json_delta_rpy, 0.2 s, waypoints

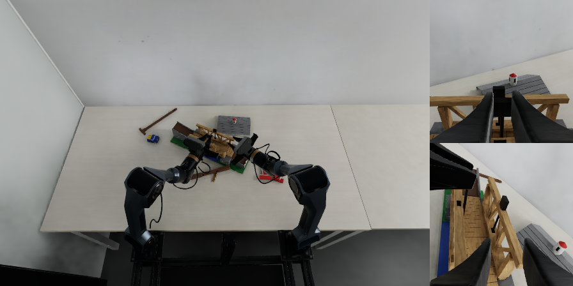R 407 -62 151, 72 64 -29, 70 -65 30, 30. L 422 49 166, 88 -45 -13, -45 -89 -2, 17. Camera -170 17 1070, 53 0 -85, -1 -100 -1

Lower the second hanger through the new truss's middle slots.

{"left": {"position": {"x": 3.9, "y": -2.9, "z": 10.9}, "rotation": {"roll": -0.6, "pitch": -1.6, "yaw": 0.0}, "grip": 0.00}}
